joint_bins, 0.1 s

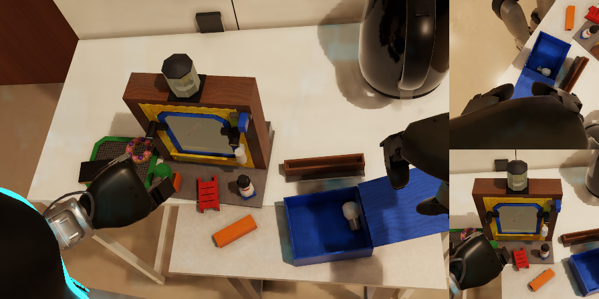R joints -10 -90 9 12 7 -36 29, 253 -267 189, -24 25 -94, 74 67 -1, 26, tips -30 66 127, -26 99 122, -56 44 54. L joints -48 72 -104 -35 76 46 4, 255 119 90, 60 22 -77, 36 -93 2, 40, tips 8 60 132, 5 107 135, 43 41 59. Camera 22 -196 708, 44 27 -86, 21 -96 -20

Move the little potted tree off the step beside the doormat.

128 128 128 129 128 127 128 89 128 128 128 128 128 128 128 128 128 128 124 127 131 134 128 125 121 128 128 128 128 128 128 128 128 128
